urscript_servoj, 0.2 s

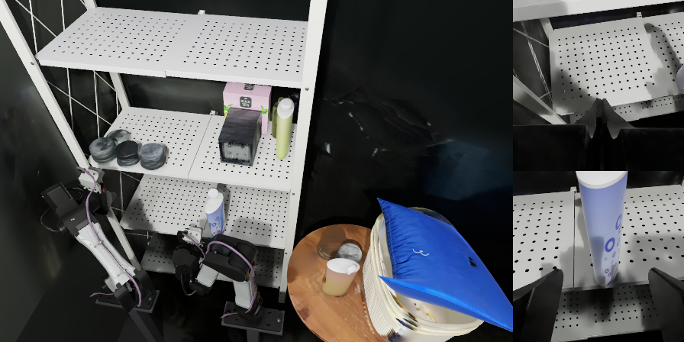R joints 78 93 21 73 83 -2, 220 -12 133, 100 -9 0, -9 -100 2, 80. L joints 57 43 71 -64 61 33, 193 271 341, 95 -15 -28, -16 -99 0, 0. Camera -445 -310 1234, 67 11 -73, 16 -99 0
servoj([1.3528, 1.6254, 0.3639, 1.2748, 1.4481, -0.0308]) # right
rq_move(21) # right
servoj([0.9949, 0.7586, 1.2449, -1.1137, 1.0671, 0.5705]) # left
rq_move(255) # left

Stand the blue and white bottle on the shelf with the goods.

servoj([1.3071, 1.6218, 0.3675, 1.2573, 1.3918, -0.0195]) # right
